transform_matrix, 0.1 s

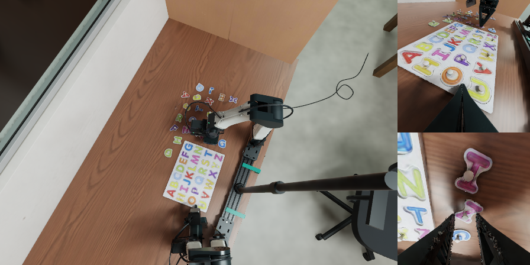R 218 -183 19, 1 0 -100, 20 -98 0, 37. L 155 165 19, 33 -81 -48, -89 -44 13, 0. Camera 166 119 1115, 11 -27 -96, -92 -39 0
right matrix: 0.979 0.203 0.010 0.218 0.203 -0.979 0.000 -0.183 0.010 0.002 -1.000 0.019; gripper: 0.037
left matrix: 0.315 -0.888 0.335 0.155 -0.379 -0.441 -0.814 0.165 0.870 0.130 -0.475 0.019; gripper: 0.000

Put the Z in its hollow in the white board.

right matrix: 0.979 0.201 0.016 0.220 0.201 -0.979 0.002 -0.182 0.016 0.002 -1.000 0.021
left matrix: 0.366 -0.883 0.295 0.148 -0.469 -0.449 -0.760 0.174 0.804 0.139 -0.578 0.001
